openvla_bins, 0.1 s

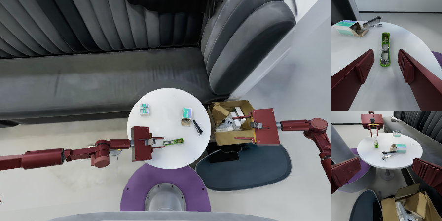R 352 87 715, -88 10 47, 8 -93 36, 92. L -21 172 765, 86 8 50, 12 92 -37, 39. Base. Head 0 69. Camera 824, 0 -36 -93

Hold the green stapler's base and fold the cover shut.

128 128 128 128 128 128 255 128 126 130 128 128 127 110 128 128 128 128 128
